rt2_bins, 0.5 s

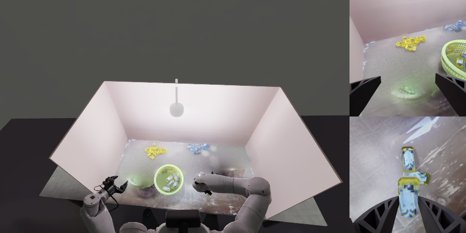R 346 -162 93, 16 -17 -97, -71 -71 1, 27. L 366 411 229, 76 -31 -56, -39 -92 -3, 90. Camera -52 13 1322, 68 2 -73, 1 -100 -2

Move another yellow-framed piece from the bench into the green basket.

0 140 183 138 140 141 90 216 128 128 128 128 128 128 0
